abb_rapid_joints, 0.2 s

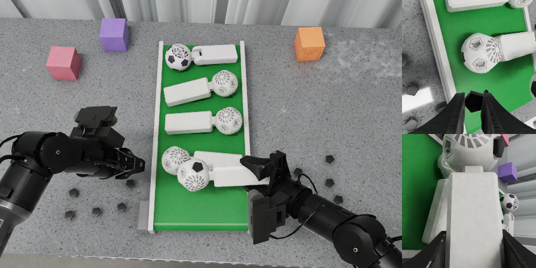R joints 32 59 -44 39 23 -107, 243 -76 161, 59 64 -49, 58 9 81, 44. L joints -18 76 -68 -28 65 -5, 257 141 152, 24 -52 -82, -20 -86 48, 18. Camera -1 0 850, 42 2 -91, 3 -100 -1
T_ROB_R: MoveAbsJ [32.3,59.0,-43.6,38.8,23.3,-107.2], vmax, fine, tool0;
T_ROB_R: g_MoveTo 43.9;
T_ROB_L: MoveAbsJ [-18.1,76.3,-68.4,-28.3,65.2,-4.9], vmax, fine, tool0;
T_ROB_L: g_MoveTo 17.9;

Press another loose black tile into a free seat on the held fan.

T_ROB_R: MoveAbsJ [31.5,59.5,-42.8,42.4,23.4,-107.9], vmax, fine, tool0;
T_ROB_R: g_MoveTo 0.0;
T_ROB_L: MoveAbsJ [-20.3,75.1,-70.1,-35.3,63.5,-3.0], vmax, fine, tool0;
T_ROB_L: g_MoveTo 13.2;
